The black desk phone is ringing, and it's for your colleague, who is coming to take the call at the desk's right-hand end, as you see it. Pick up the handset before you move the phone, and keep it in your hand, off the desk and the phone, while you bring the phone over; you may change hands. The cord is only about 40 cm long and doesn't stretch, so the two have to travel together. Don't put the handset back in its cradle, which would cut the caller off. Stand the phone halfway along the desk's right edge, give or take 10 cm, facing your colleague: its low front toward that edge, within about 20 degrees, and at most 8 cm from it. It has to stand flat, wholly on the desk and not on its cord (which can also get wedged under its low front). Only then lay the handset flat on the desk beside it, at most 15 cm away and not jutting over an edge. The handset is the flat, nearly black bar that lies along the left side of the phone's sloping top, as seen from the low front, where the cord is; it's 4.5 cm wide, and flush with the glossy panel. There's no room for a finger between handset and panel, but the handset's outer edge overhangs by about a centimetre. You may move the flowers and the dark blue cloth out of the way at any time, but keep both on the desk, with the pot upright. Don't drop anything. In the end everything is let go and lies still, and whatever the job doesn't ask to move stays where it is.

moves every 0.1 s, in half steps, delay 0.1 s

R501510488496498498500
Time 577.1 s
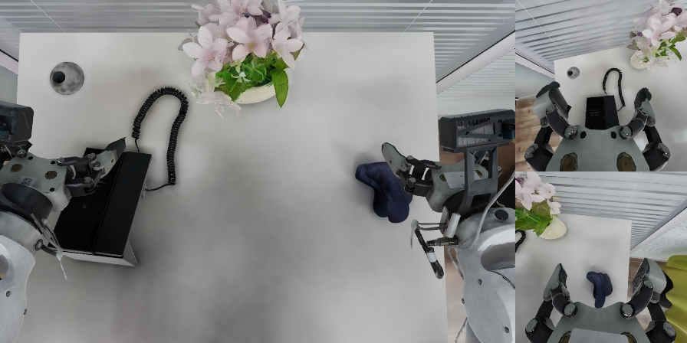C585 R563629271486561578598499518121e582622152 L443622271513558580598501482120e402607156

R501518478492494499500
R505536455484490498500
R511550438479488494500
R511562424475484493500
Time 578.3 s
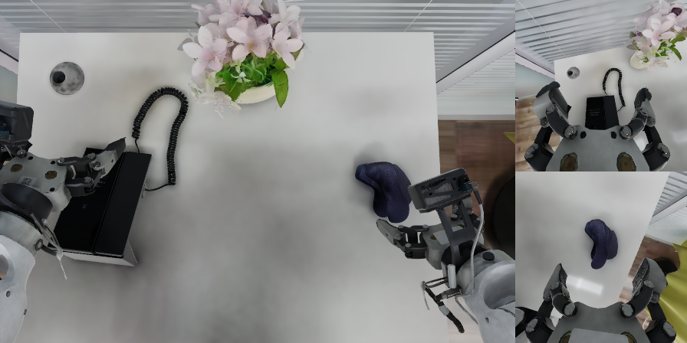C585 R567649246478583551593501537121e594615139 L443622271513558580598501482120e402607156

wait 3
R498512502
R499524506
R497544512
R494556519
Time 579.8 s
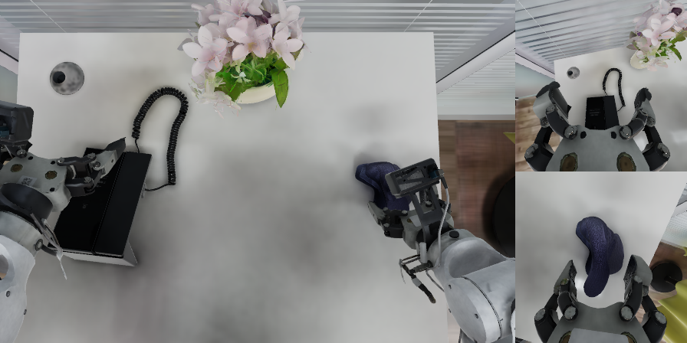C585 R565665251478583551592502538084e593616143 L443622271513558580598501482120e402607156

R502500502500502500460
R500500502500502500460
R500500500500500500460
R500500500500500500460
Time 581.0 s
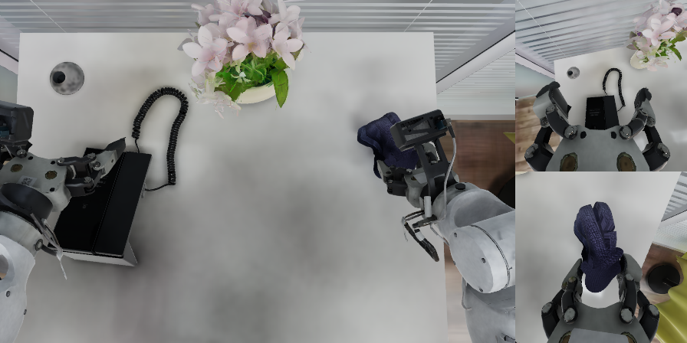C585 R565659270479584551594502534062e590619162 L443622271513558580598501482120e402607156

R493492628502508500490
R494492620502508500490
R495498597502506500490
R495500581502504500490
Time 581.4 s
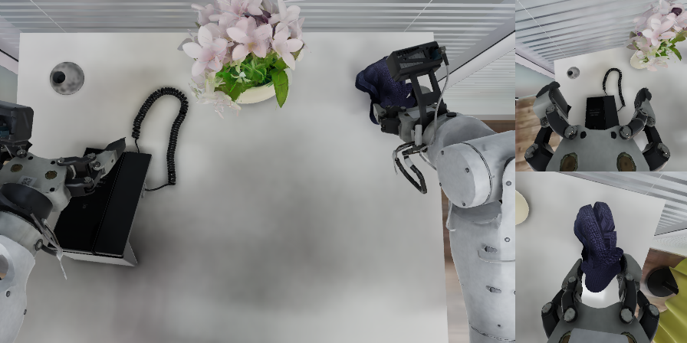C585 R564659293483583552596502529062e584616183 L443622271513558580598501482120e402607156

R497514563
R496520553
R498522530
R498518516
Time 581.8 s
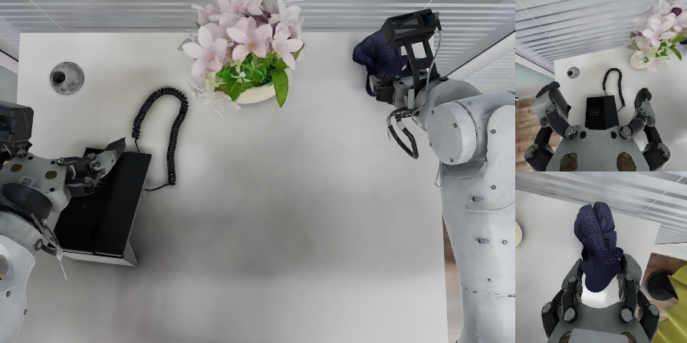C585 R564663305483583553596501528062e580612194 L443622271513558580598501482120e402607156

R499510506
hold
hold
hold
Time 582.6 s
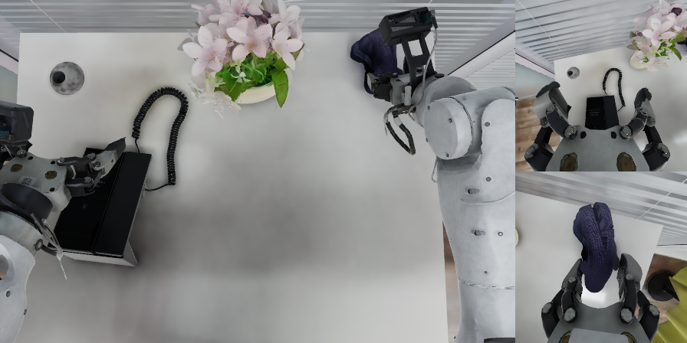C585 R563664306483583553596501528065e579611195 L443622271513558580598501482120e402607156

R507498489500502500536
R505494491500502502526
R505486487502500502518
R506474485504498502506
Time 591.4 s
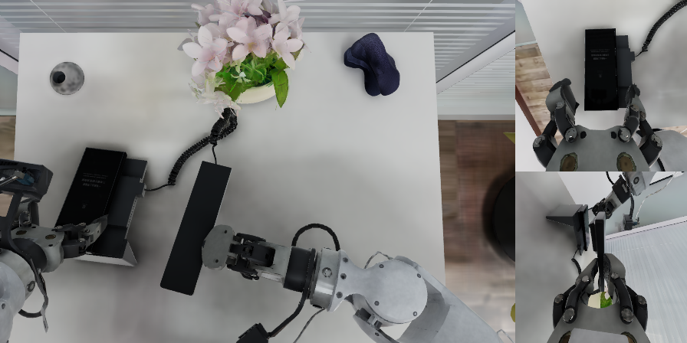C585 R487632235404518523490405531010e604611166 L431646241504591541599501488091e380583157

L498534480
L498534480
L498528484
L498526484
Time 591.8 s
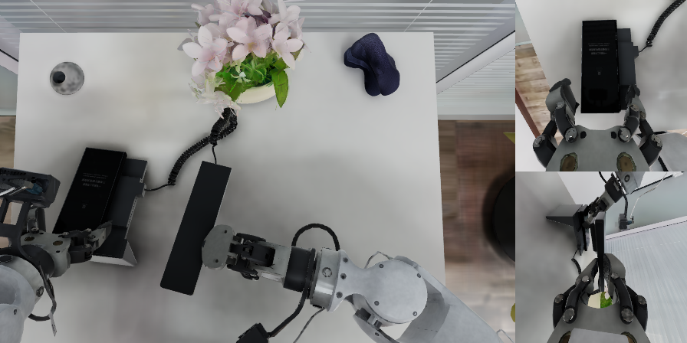C585 R487632235404518523490405531010e604611166 L431651238504591541599501488091e380584155

L497516490
L499508494
L500504500500500502460
L500502500500500500460
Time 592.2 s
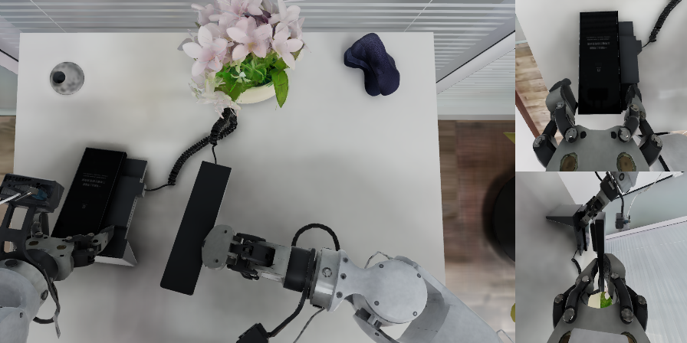C585 R487632235404518523490405531010e604611166 L431653237504591541599501488086e380584154

L506502497500500498460
L504502498500500498460
L504502498500500498460
L504490498
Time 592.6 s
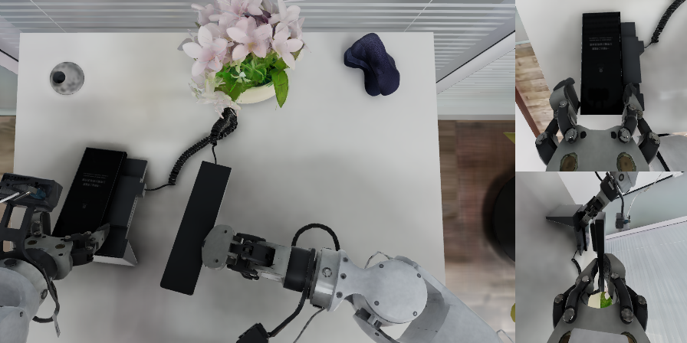C585 R487632235404517523490405531010e604611166 L430653237503591541599502488081e380584154

L504476498
L502466500
L500464504
L500478504
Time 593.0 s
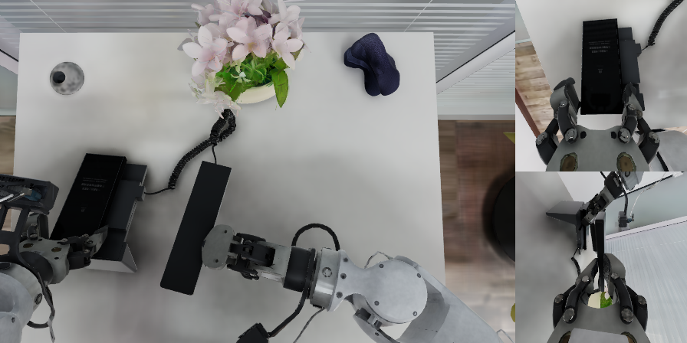C585 R487632235404517523490405531010e604611166 L431649236504591540599501488080e379582154

L499490506
L498496504
L498496504
L498496504
L498496504
L498496504
hold
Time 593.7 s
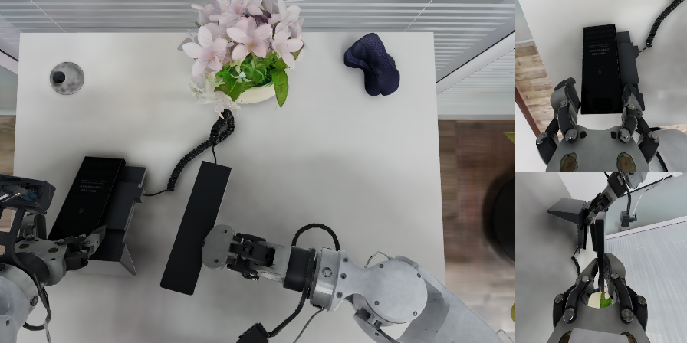C585 R487632235404517523490405531010e604611166 L431648236504591541599501488079e379581154

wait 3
L500510500
L500520500
L498526500
L496524500500498502460
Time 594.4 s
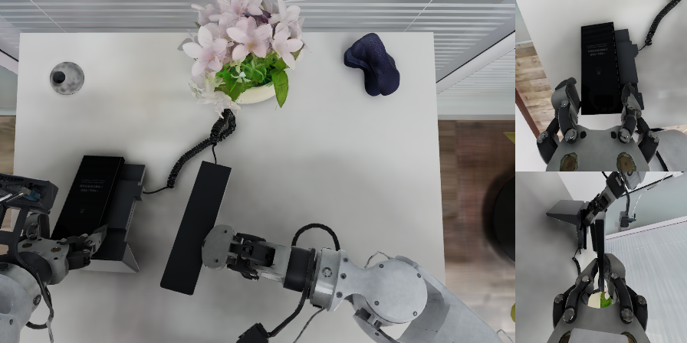C585 R487632235404517523490405531010e604611166 L432649236505591541599500488076e379582154

L498516500500498502460
L500508500500500500460
L498504500500500500515
L498502500500500500515
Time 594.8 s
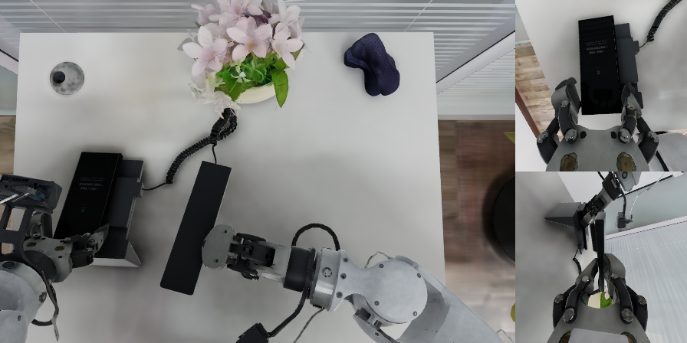C585 R487632235404517523490405531010e604611166 L431651236504591541599501488076e380583154

L498502500500500500513
L500506496
L500506496
L501504494
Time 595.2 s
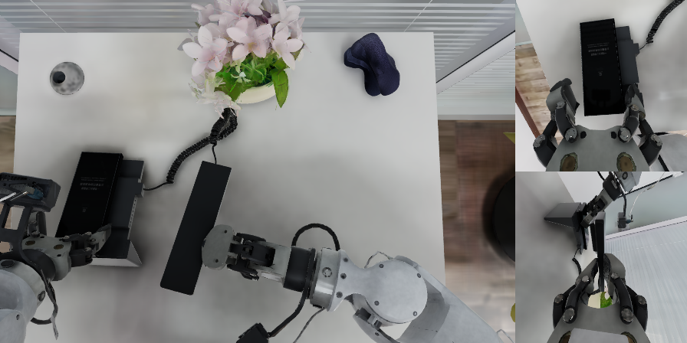C585 R487632235404517523490405531010e604611166 L431651237504591542599501488090e380583154

L502502496
L503494508
L502488518
L502498534500496500500
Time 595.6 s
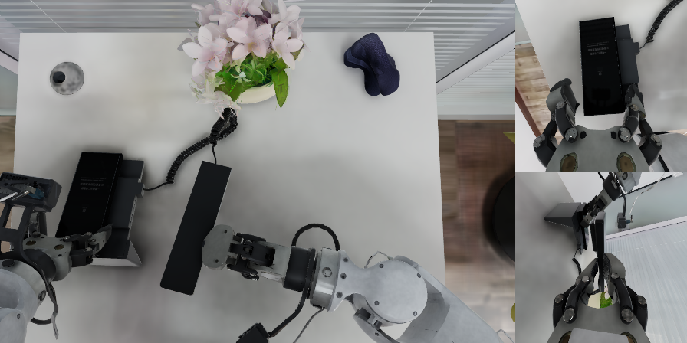C585 R487632235404517523490405531010e604611166 L431651237504591541599501488090e380584155

L503514544500492500500
L504516538500494498500
L503512526500496498500
L501506512
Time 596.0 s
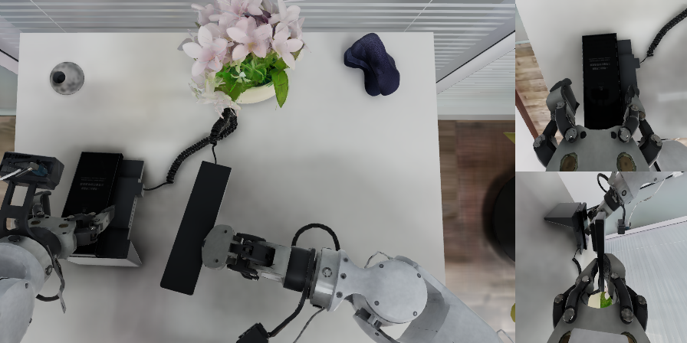C585 R487632235404517523490405531010e604611166 L432653244503591541600501492090e383589159

L500502504
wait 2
L500502496
L499506492
L499506494
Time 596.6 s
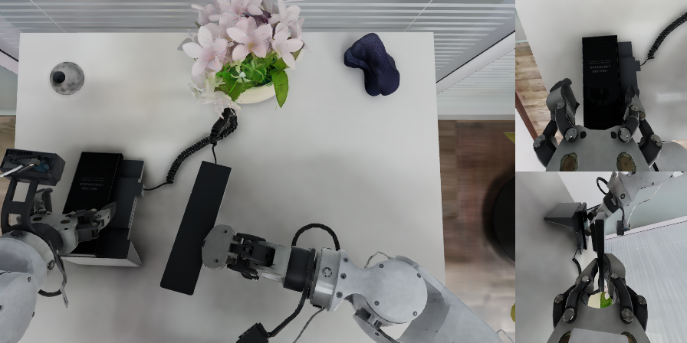C585 R487632235404517523490405531010e604611166 L432654245503591541600501492090e384590160

L498504498
L498504502
L498506502
L500506500
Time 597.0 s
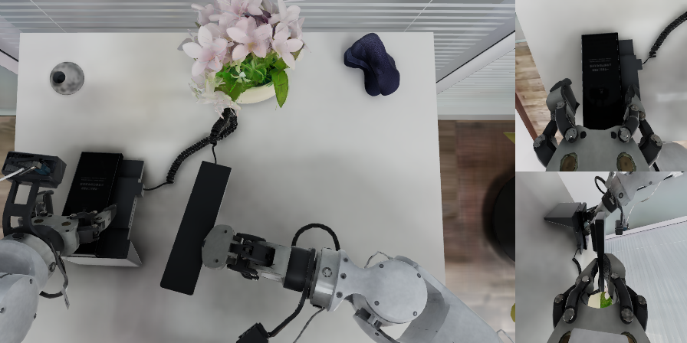C585 R487632235404517523490405531010e604611166 L432655244503591541600501492090e384590159

L500504500
L500506500
L502506500
L502506500
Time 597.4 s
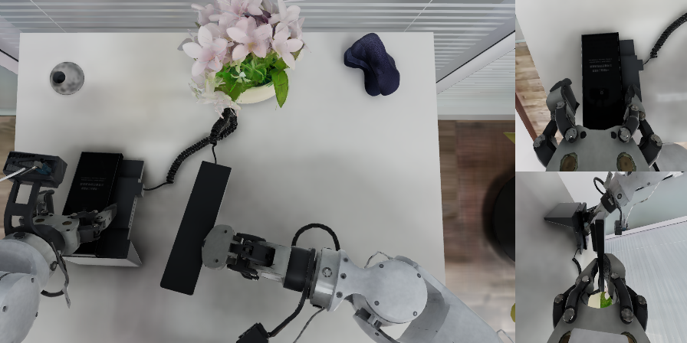C585 R487632235404517523490405531010e604611166 L432656244502591541600501492090e384590159

L500506500
hold
L500500500
L502500500500500500460
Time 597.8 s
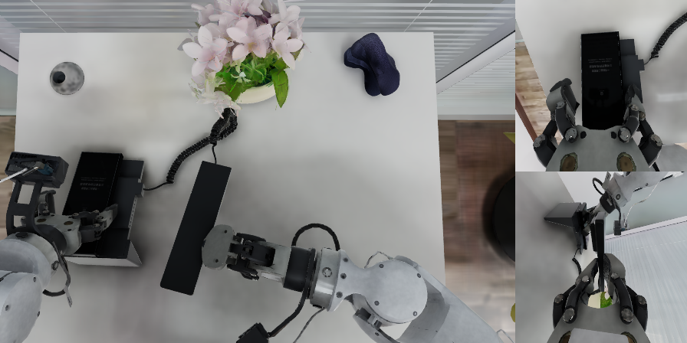C585 R487632235404517523490405531010e604611166 L432656244502591541600501492090e384590159

L502500500500500500460
L500500500500500500460
L500500500500500500460
L500498500500500500460
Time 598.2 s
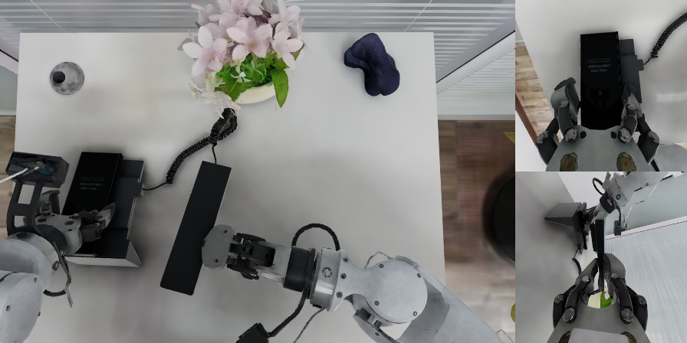C585 R487632235404517523490405531010e604611166 L432656244503591541600501492078e384590159

L500496498
hold
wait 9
L500490502
L500482500
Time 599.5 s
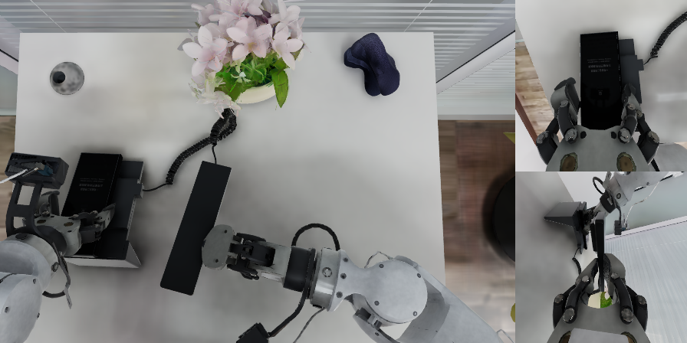C585 R487632235404517523490405531010e604611166 L432656244503591541600501492078e384590159

L500470502
L500466502
L500470504
L498478504
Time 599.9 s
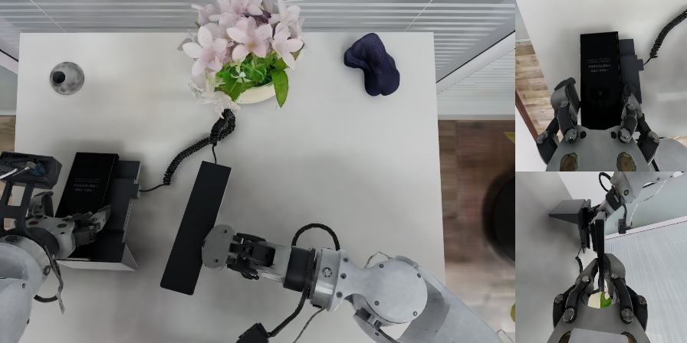C585 R487632235404517523490405531010e604611166 L432651244503591541600501492078e383588159

L500488502
L500494502
hold
hold
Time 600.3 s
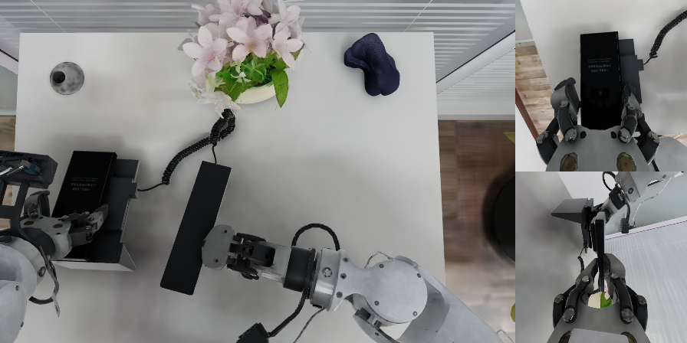C585 R487632235404517523490405531010e604611165 L432649244503591541600501492078e382587160

hold
R512498497502502500491 L506498501500502500490
R521498493502504500491 L514498500500504500490
R543500489502508498491 L530494499500510500490
R559500485502512496491 L544492495500512500490
R580500479501516494491 L558488495500516500490
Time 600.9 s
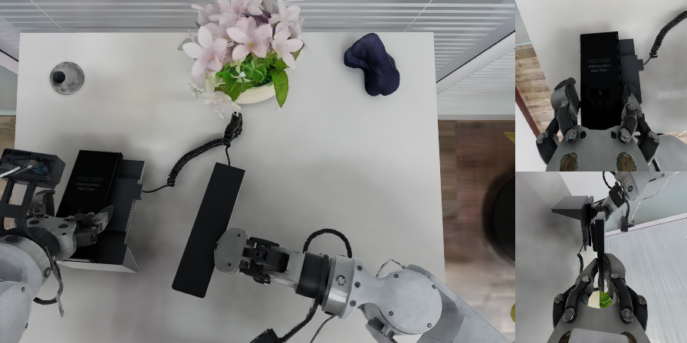C585 R494631234405518528491405530010e609607162 L435648244504591541599501488078e383588161

R594500473501518494491 L568486494500520498490
R613502467503522494491 L582482494502524498490
R626502461503526492491 L592482495502528500490
R634508456501528490491 L608482493500532498490
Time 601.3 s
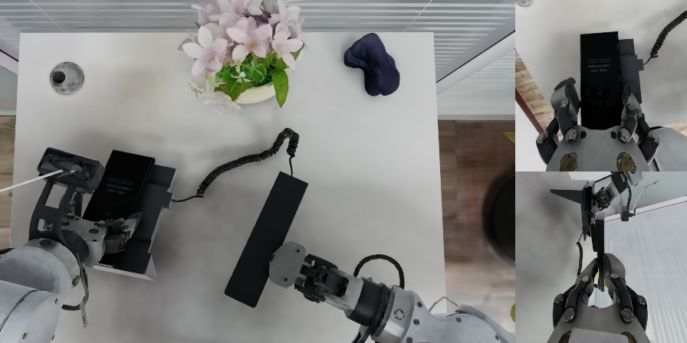C585 R514629229412519543493404528009e623591154 L448645243509591540597501474078e386592167

R634508456501528488491 L612482497500532498490e534518571
R634514454500528486492 L619486498500534498490e541514580
R631516453500528486492 L619490500500536500490
R625522451498530486492 L623494504502538500490
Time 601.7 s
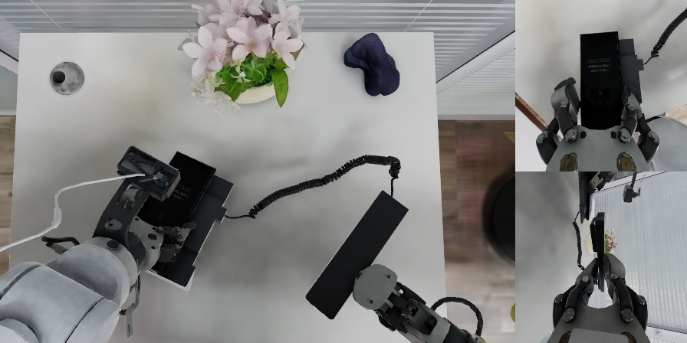C585 R547628222428521566494403524009e635557160 L473642243520591535586501449078e396597182

R621522454499530488492 L623496506502538500490
R614518463501532488492 L622498510500538500490e570498582
R611516469503532488492 L620500514500538500490e570486586
R579510483505526491492 L616500527502540502490
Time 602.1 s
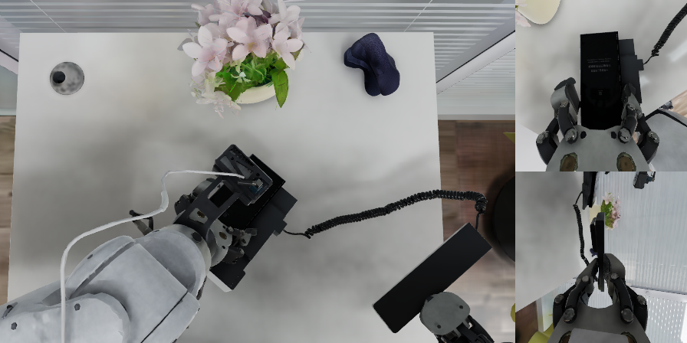C585 R567631215444526579491404525009e634545167 L494641245529591529571500430078e409599195

R561506491507526495492e504510433 L618502529500540500490
R542508495505522495492e502516462 L617502535500540500490
R524506499505516495492 L615504539500542500490e594464566
R514508496504514496492 L616506543500542500490e598454563
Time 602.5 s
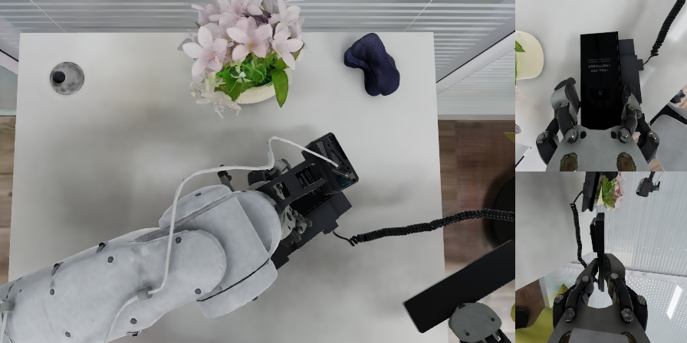C585 R577633212458525587491403523009e635546157 L517642252536591519547500412078e427596208

R509512495502514496492 L610506548502542502490
R507512495500512498492 L606506544502538502490
R505510495500510498492 L602506543500536500490
R505510495502508498492 L583518535500530500490
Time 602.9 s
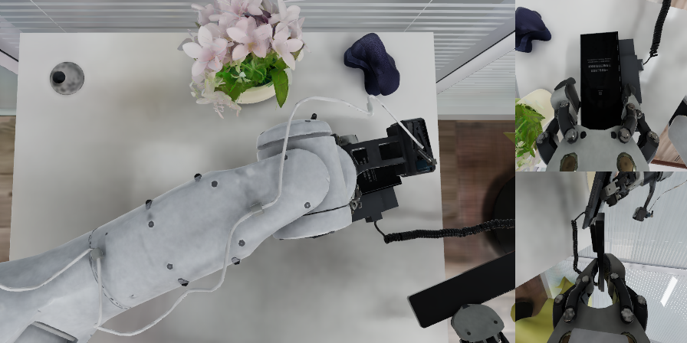C585 R579635212467524591491403523009e635550156 L540643261541591508518501402078e448587218

R505512495502508498492 L566528531500524502490
R504516498500506498492 L534544518500512504490
R502516498 L515550508500502502490
R502512500 L500548500
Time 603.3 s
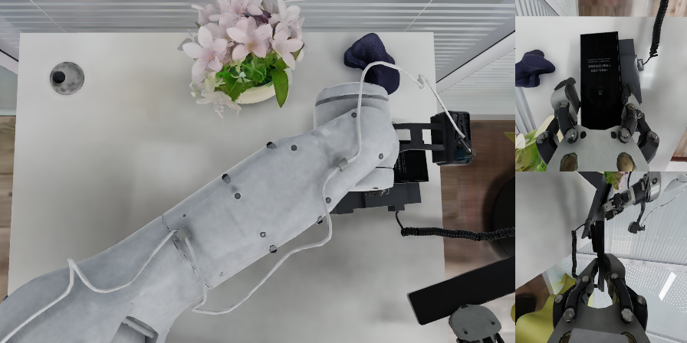C585 R580637211472524593492403523009e635554156 L552648267542591503504501400078e466580218

R502510500 L500536496
R502506500 L502524496
R502504500 L502520496
L502512496
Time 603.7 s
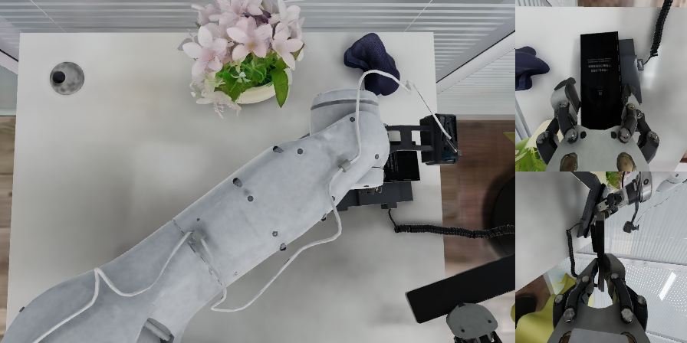C585 R580639211472524593492403523009e635556156 L551655267541591503504501400078e470580216

L503506494
L504502496
L504502496
L504502496
L504502496
L502502496
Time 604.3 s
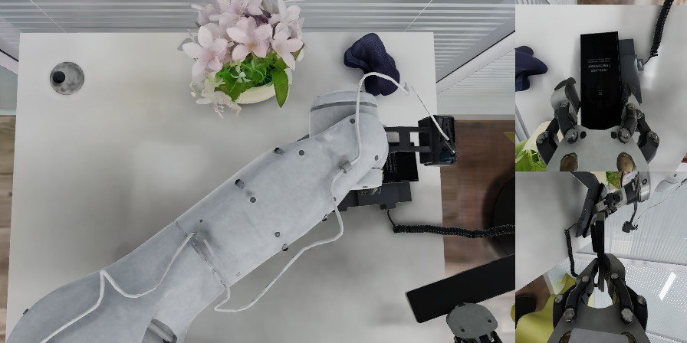C585 R580639211472524593491403523009e635556156 L552656267541591503504501400078e470580216

hold
hold
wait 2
L500502502
L500504502
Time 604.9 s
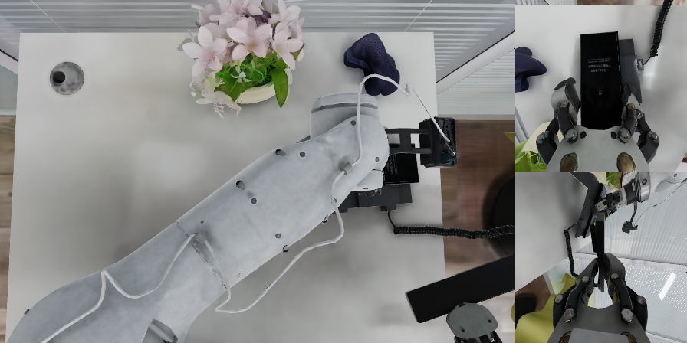C585 R580639211472524593491403523009e635556156 L552656267541591502504501400078e470580216

R490502501500502498492
R480506504496504498492 L502502500
R459510511492506501492
R446512516490510499492
